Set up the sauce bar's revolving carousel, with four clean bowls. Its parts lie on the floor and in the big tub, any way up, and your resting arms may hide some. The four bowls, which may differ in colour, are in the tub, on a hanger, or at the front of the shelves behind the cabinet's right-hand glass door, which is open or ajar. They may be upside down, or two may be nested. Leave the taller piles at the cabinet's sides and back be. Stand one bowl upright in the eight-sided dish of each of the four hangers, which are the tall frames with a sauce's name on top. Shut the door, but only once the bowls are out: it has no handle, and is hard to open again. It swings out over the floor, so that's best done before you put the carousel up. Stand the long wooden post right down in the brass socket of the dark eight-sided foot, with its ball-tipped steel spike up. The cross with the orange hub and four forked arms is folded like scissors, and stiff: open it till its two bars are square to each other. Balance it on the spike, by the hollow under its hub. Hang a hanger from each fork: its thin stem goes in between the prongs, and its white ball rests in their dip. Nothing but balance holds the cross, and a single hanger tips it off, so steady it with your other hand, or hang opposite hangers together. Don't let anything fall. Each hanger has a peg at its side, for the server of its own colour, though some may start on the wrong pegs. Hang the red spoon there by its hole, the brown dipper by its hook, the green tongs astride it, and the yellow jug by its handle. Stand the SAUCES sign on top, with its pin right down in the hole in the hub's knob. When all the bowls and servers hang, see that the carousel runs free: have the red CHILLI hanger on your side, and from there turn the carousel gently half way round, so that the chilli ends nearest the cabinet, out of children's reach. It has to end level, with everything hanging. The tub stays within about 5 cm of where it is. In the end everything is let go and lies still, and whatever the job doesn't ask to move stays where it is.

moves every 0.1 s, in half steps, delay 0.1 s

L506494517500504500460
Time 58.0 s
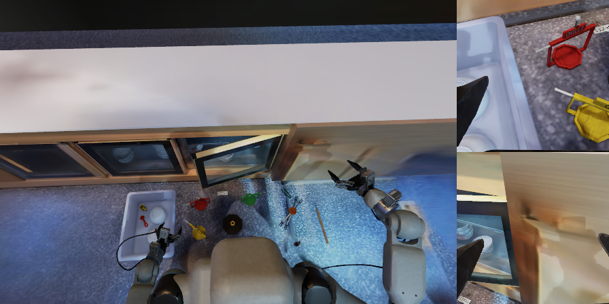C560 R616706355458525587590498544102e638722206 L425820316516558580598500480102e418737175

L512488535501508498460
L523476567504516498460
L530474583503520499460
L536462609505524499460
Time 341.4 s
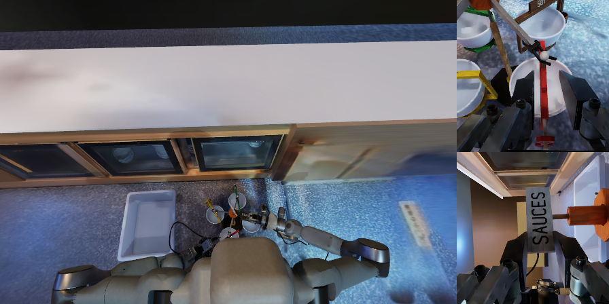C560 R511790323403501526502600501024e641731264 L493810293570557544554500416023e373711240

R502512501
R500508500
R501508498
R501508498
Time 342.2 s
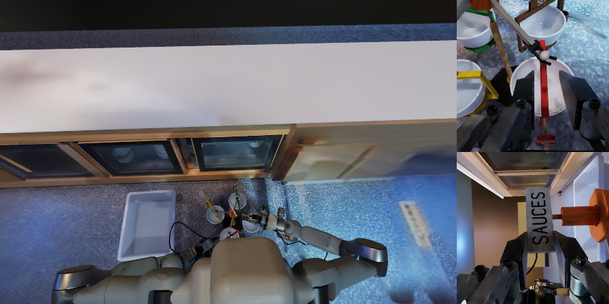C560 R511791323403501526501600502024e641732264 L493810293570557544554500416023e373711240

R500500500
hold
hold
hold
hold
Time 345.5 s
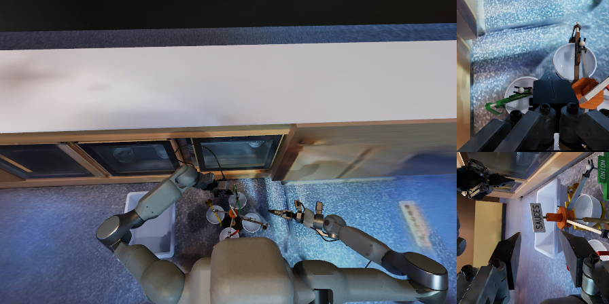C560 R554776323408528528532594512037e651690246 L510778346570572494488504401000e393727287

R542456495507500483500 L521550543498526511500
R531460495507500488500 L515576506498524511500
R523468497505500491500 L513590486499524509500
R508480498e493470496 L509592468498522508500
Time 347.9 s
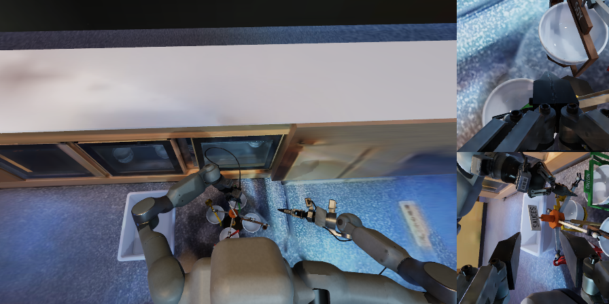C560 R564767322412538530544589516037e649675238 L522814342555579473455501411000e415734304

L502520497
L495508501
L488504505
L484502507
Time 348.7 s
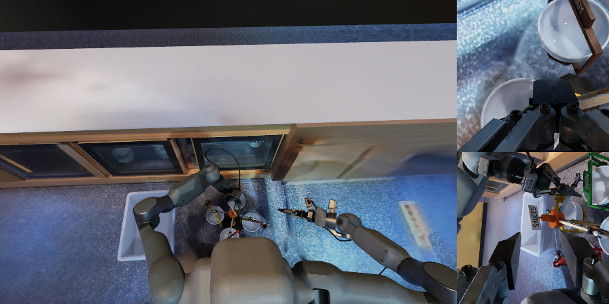C560 R564767322412538530544589516037e649675238 L521817343556578472455500411000e416734305

L480502507
L480502507499498502500
L485502505
L486502504
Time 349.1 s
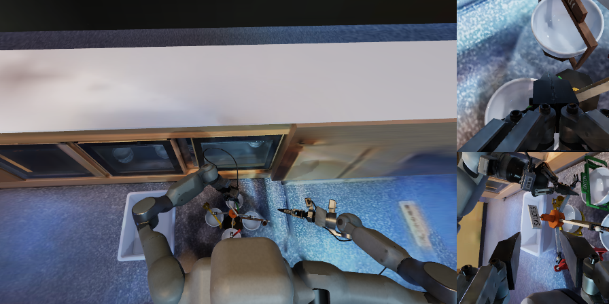C560 R564767322412538530544589516037e649675238 L518818344555579473455500410000e415734304

L485500503500498500500
L485500503
L487500502
L493500500
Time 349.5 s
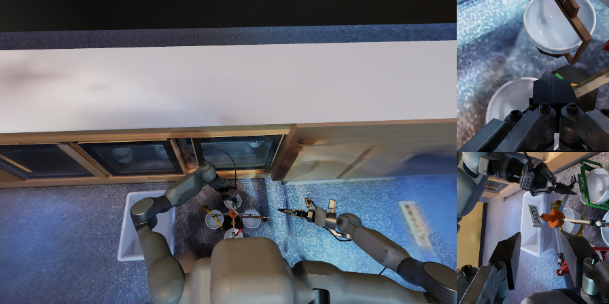C560 R564767322412538530544589516037e649675238 L516818345555579473456500410000e413733304

L493500500
L495500501
L496500500
hold
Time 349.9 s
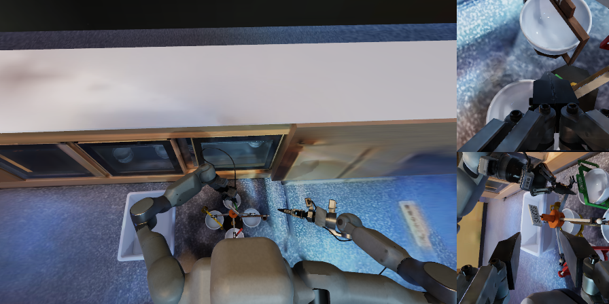C560 R564767322412538530544589516037e649675238 L515818345555579473456500410000e413733304

hold
hold
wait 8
L497500501500498500500
L495500501
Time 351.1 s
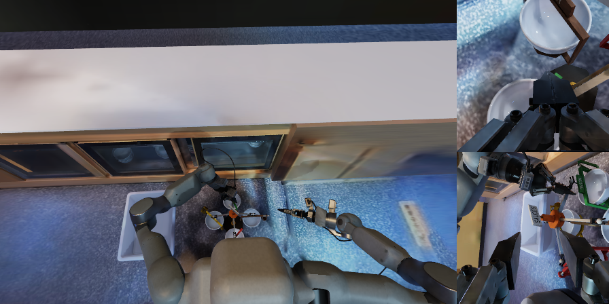C560 R564767322412538530544589516037e649675238 L515818345556579473457500410000e413733303

L492500502
L492500502
L487498502500498500500
L485498503
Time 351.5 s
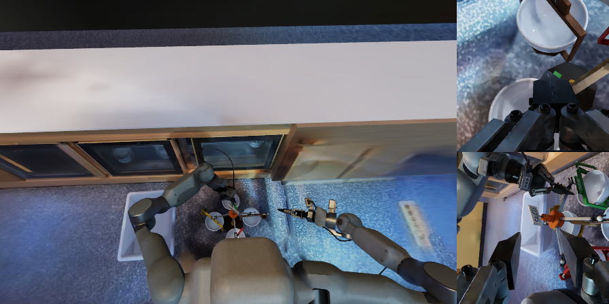C560 R564767322412538530544589516037e649675238 L513818345556579474457500410000e412733303

L481500501
L480500498500498500500
L476500498
L474500497500496500500
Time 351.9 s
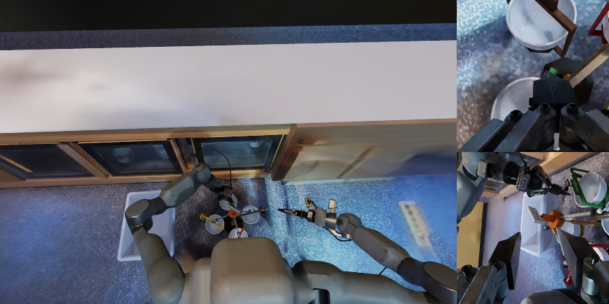C560 R564767322412538530544589516037e649675238 L509818345556579474459500409000e409732301

L474498494
L476498490500496500500
L477500489
L478500487
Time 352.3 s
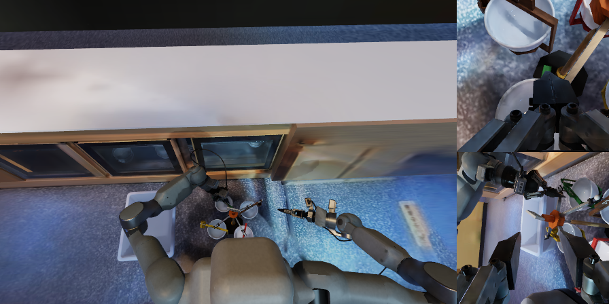C560 R564767322412538530544589516037e649675238 L503818343556579476461500408000e404731298

L477498484501498498500
L478498482501496498500
L480498479
L483500478500498500500
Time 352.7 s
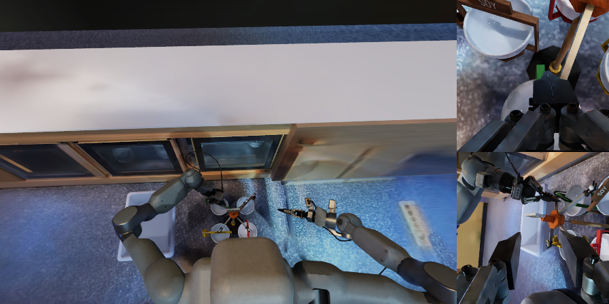C560 R564767322412538530544589516037e649675238 L498818340557579477463500407000e399730293

L485498478500496500500
L485498475
L487498474
L492500474500498500500
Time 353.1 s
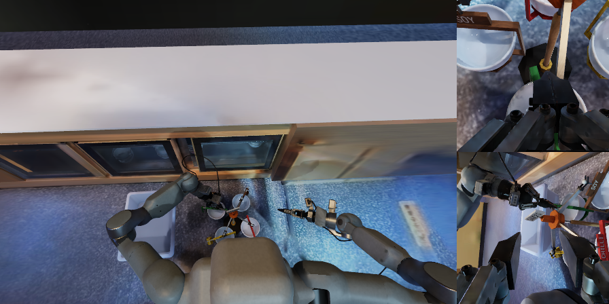C560 R564767322412538530544589516037e649675238 L494818336557579478465500406000e395729289

L494500475500496500500
L493500473
L495500474500498500500
L497500473500496500500
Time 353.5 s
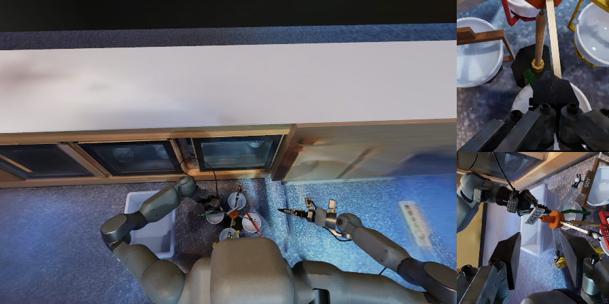C560 R564767322412538530544589516037e649675238 L492818331558579480467500406000e391728285

L498500471
L501500470
L503502471498498499500
L502502473
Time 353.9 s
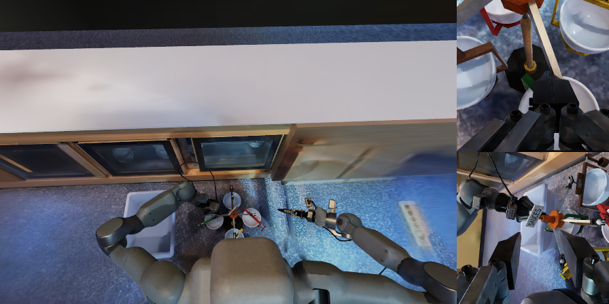C560 R564767322412538530544589516037e649675238 L492817326558579481469500405000e389727281

L503502471500498500500
L507500472500498500500
L510500471500498500500
L509500473
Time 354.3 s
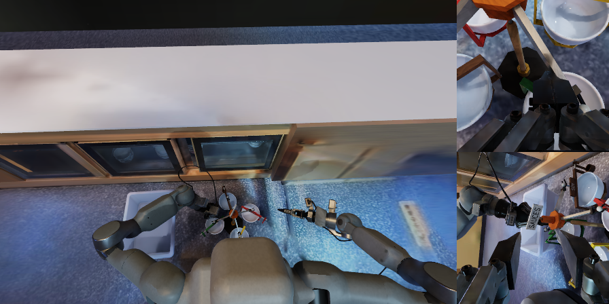C560 R564767322412538530544589516037e649675238 L492817321558579482471500404000e387726278

L511502474500498500500
L512502475
L513500473498498499500
L515500474498496499500
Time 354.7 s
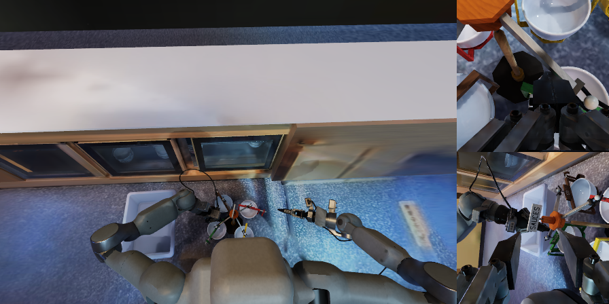C560 R564767322412538530544589516037e649675238 L494818317559579483473500404000e386726276

L517502475
L519500476
L520500477500498500500e502512489
L521500480e502514489
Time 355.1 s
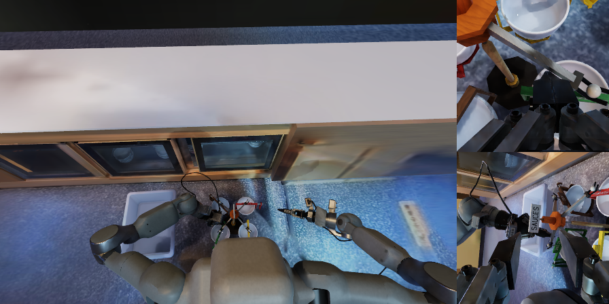C560 R564767322412538530544589516037e649675238 L497818312559579484475500403000e385727274

L526498483501498498500
L527498486
L530498485501498498500
L530498485
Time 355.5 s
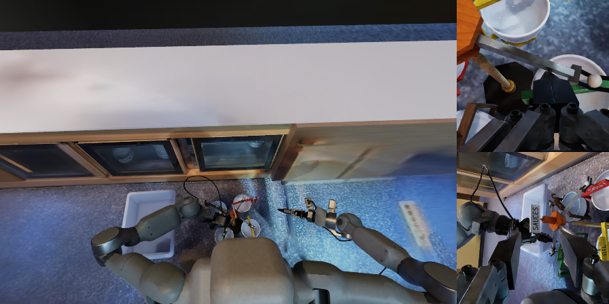C560 R564767322412538530544589516037e649675238 L501818309559579486477500403000e386729273

L529498487498498499500
L524498491
L516498493
L515500495
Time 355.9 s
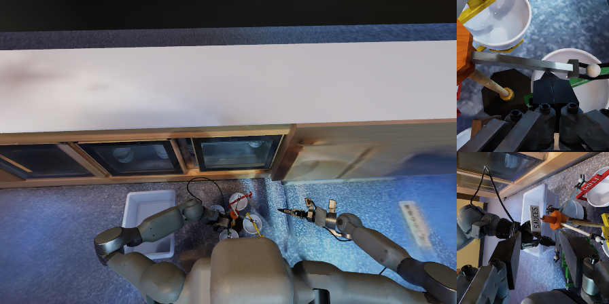C560 R564767322412538530544589516037e649675238 L505818308559579487478500402000e387731274

L516500496501498498500
L515500495
L513500494
L514498496
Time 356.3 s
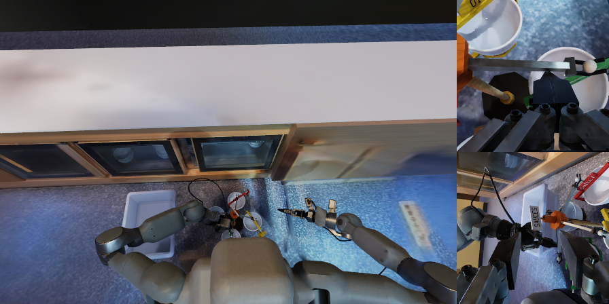C560 R564767322412538530544589516037e649675238 L507818307560579488479500402000e387732274

L514498496
L511498497
L508500498
L505500499
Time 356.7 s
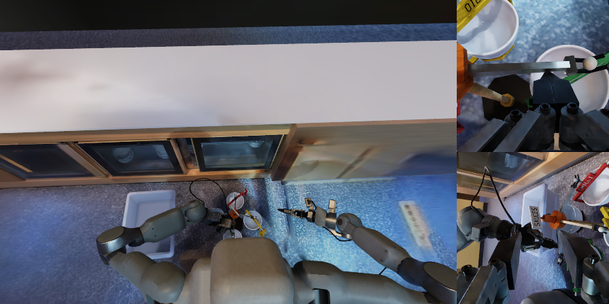C560 R564767322412538530544589516037e649675238 L509818307560579488479500402000e388733274

L505500499
L504500498
L504500498
L504500498
L504500498
L504500498
hold
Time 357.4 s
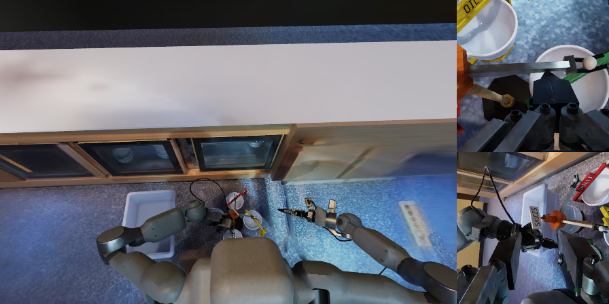C560 R564767322412538530544589516037e649675238 L509818307560579488479500402000e388733274

hold
hold
hold
hold
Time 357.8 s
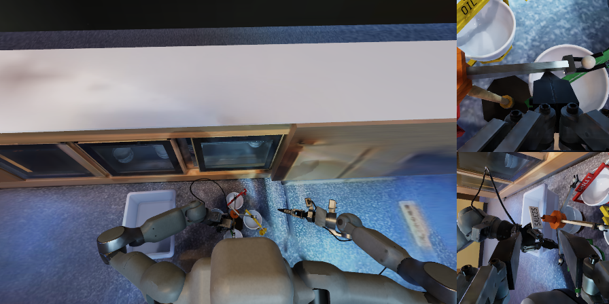C560 R564767322412538530544589516037e649675238 L509818307560579487479500402000e388733275

hold
L505498499
L511498497
L515496495
L512498495500498500500
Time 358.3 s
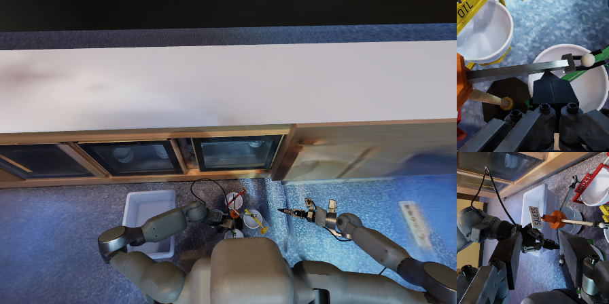C560 R564767322412538530544589516037e649675238 L511817306560579488479500402000e389733275

L506500497
L505500499
L504500500
L504500500
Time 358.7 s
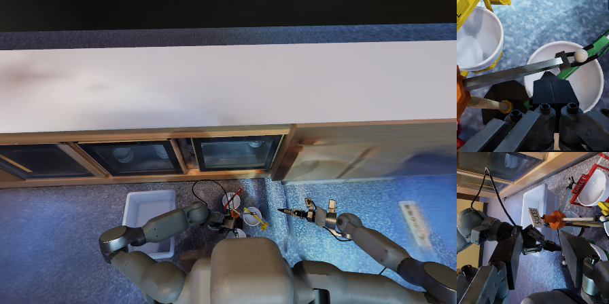C560 R564767322412538530544589516037e649675238 L512817306560579488480500402000e389734275

L503500502
hold
hold
hold
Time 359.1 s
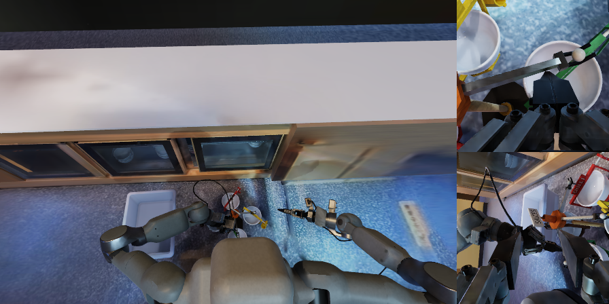C560 R564767322412538530544589516037e649675238 L513817305560579488480500402000e390734276

hold
hold
hold
hold
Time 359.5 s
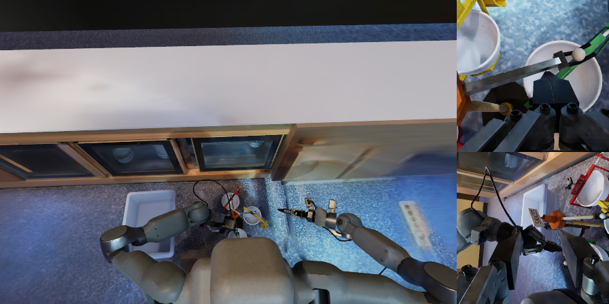C560 R564767322412538530544589516037e649675238 L513817305560579488480500402000e390734276

hold
L485490503
L469482505
L460464509
L460450509
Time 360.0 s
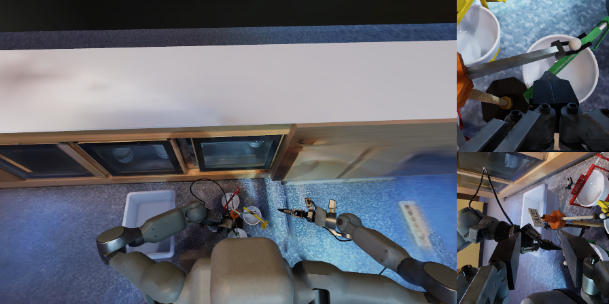C560 R564767322412538530544589516037e649675238 L509815306560579488480499402000e387731274

L453434512
L447426515
L442418517
L439414518
